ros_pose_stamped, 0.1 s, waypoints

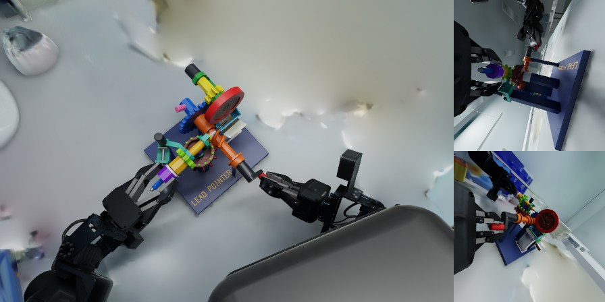R 256 -90 122, 72 61 -34, 25 -68 -69, 16. L 334 109 182, 39 -92 3, 91 38 -20, 40. Camera 164 42 907, 23 -9 -97, -36 -93 0
right_pose: {position: {x: 0.2560, y: -0.0900, z: 0.1223}, orientation: {x: -0.816, y: 0.049, z: -0.418, w: 0.397}}
right_gripper: {position: 0.0157}
left_pose: {position: {x: 0.3345, y: 0.1089, z: 0.1824}, orientation: {x: 0.326, y: 0.615, z: -0.454, w: 0.556}}
left_gripper: {position: 0.0401}

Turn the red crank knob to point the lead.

right_pose: {position: {x: 0.2556, y: -0.0898, z: 0.1232}, orientation: {x: -0.816, y: 0.049, z: -0.417, w: 0.398}}
right_gripper: {position: 0.0000}
left_pose: {position: {x: 0.3320, y: 0.1074, z: 0.1840}, orientation: {x: 0.213, y: 0.663, z: -0.546, w: 0.465}}
left_gripper: {position: 0.0411}
